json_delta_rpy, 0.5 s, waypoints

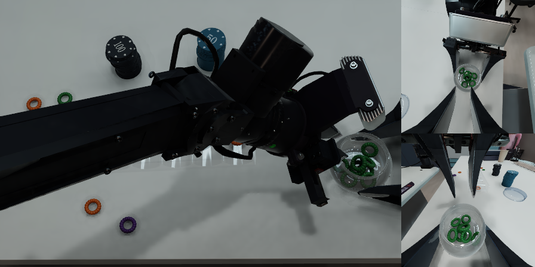R 291 -156 25, 1 94 -35, 100 -1 0, 74. L 293 -111 79, 12 -67 -73, -98 -20 1, 27. Camera 5 3 685, 45 6 -89, 0 -100 -7

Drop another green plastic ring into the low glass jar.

{"right": {"grip": 0.37}, "left": {"position": {"x": 11.6, "y": 126.3, "z": -6.2}, "rotation": {"roll": 13.2, "pitch": 2.9, "yaw": 0.9}, "grip": 0.29}}
